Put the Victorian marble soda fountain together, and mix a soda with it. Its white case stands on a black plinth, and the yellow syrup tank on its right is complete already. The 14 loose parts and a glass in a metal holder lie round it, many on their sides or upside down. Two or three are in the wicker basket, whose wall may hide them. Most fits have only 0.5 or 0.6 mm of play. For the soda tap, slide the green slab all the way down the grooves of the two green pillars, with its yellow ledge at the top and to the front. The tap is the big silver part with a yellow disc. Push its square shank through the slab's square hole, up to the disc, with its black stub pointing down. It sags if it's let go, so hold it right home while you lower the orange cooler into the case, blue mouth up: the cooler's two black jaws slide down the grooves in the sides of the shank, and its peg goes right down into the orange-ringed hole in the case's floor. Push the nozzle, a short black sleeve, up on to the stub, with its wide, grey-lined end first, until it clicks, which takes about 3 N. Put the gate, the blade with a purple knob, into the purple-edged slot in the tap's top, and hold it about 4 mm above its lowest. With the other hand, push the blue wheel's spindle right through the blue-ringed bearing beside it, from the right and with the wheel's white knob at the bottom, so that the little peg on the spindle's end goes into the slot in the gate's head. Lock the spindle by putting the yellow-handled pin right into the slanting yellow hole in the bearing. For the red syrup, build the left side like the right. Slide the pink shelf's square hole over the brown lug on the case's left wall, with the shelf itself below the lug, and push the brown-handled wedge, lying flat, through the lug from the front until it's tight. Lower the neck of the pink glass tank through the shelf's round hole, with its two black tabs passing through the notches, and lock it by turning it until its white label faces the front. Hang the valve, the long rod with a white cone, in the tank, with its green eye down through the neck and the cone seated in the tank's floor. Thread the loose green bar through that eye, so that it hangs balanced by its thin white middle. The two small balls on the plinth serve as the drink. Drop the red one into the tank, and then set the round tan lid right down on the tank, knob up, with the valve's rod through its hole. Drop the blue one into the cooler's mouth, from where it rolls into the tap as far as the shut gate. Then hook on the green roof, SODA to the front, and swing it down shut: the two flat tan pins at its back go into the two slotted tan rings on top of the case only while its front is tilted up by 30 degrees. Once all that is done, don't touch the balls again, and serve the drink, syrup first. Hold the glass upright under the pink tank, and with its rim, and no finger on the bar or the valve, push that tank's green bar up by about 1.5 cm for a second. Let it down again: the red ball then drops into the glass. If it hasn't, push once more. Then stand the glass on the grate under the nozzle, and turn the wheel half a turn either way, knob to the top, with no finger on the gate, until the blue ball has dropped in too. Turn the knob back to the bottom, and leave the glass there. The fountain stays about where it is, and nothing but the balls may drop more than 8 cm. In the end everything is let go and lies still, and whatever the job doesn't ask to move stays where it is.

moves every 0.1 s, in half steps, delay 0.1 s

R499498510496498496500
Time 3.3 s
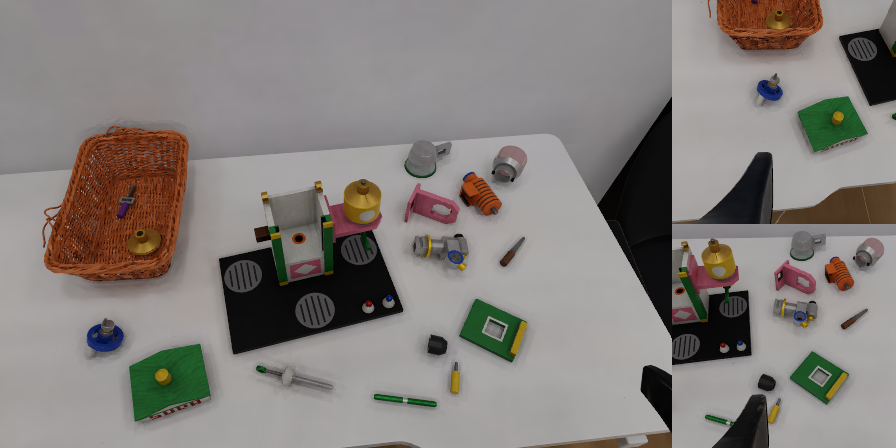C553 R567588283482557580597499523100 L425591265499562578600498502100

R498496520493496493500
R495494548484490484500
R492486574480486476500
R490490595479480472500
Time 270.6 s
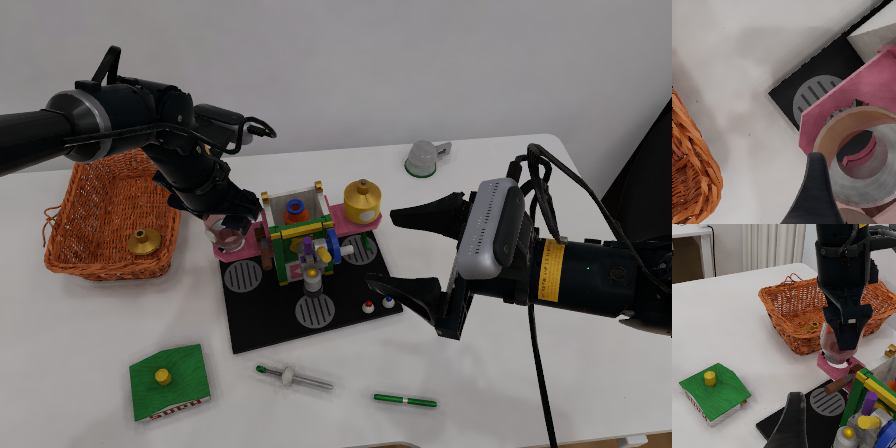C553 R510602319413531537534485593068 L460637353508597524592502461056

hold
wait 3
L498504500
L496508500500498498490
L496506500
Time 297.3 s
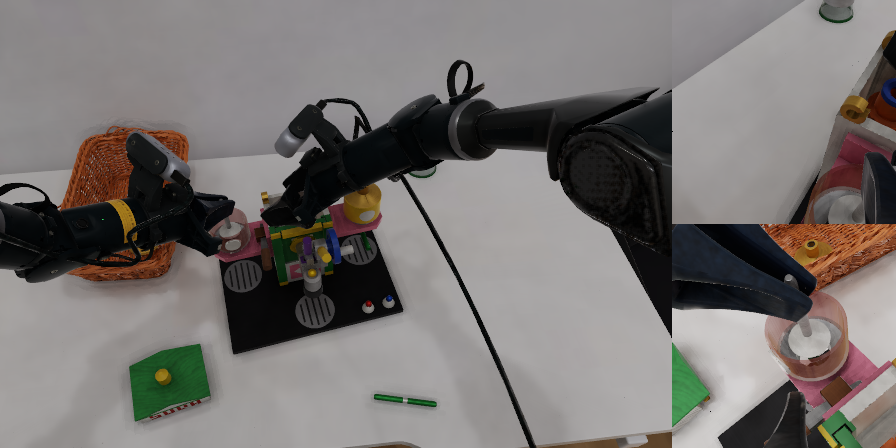C553 R479632358425565511528517594068 L462632355558548566575500434006

L500518500
L500516500
L500516500
L500514500
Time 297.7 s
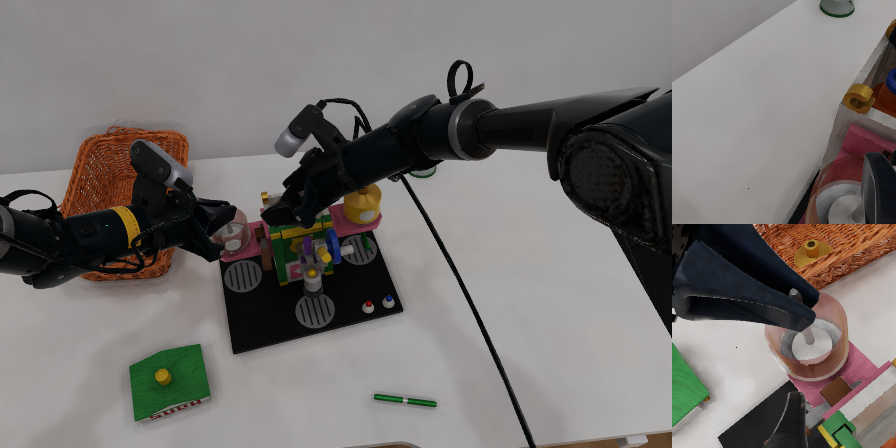C553 R479632358425565511528517594068 L462635355558548566575500434006

L500512500
L498510500
L498508500
L500506500
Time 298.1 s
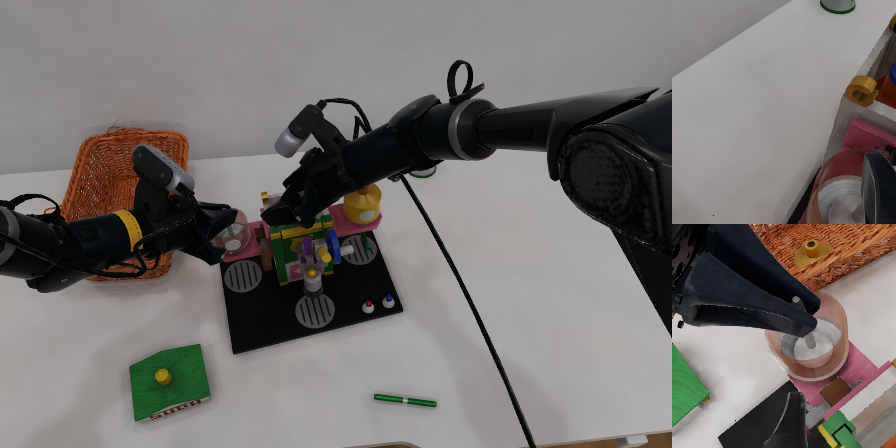C553 R479632358425565511528517594068 L462636355558548566575500434006

L500504500
L500504500
L500504500
L500504500
L500504500
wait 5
L498502498
L496500498
hold
hold
L500500498500500500514
L498500498500500500510
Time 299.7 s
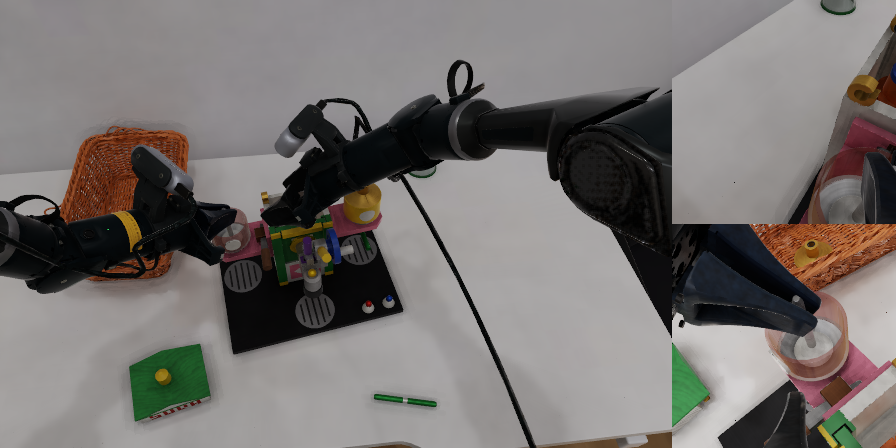C553 R479632358425565511528517594068 L461636355558547566575500434007

L500500498500500500507
L500496498
L500496498
L500496500
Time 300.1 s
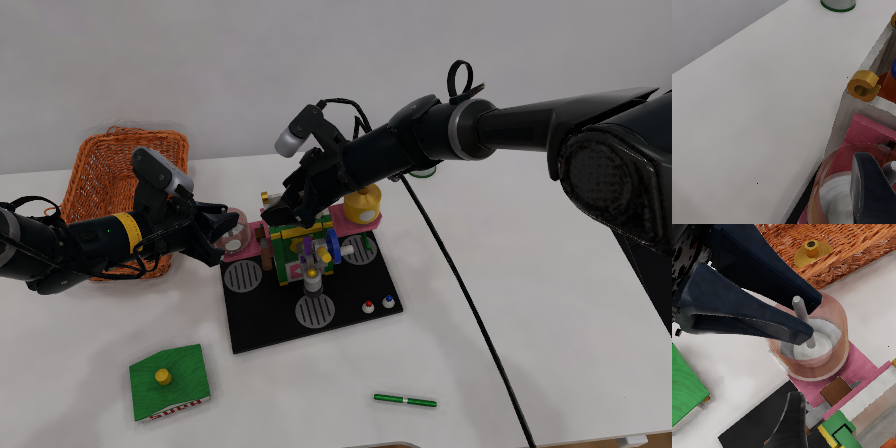C553 R479632358425565511528517594068 L461637355558548566575499434016

L493490493
L485484486
L484482482
L491482489
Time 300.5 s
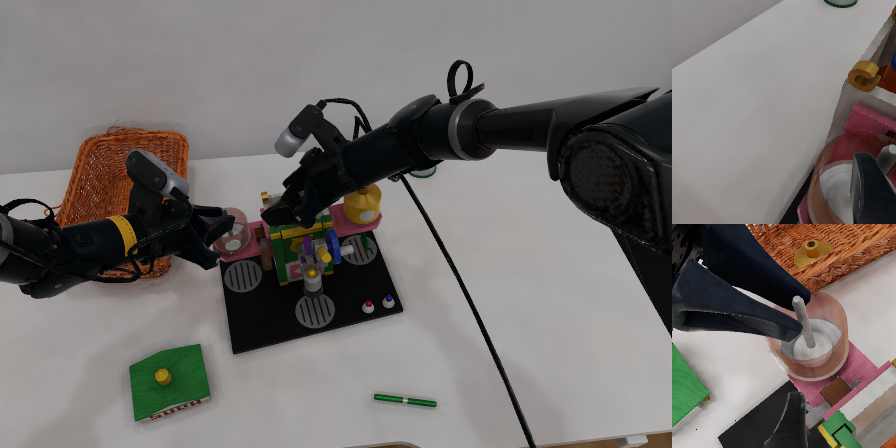C553 R479632358425565511528517594068 L459637353557549566576499435016

L495482489
L495482489
L495482487
L495482487
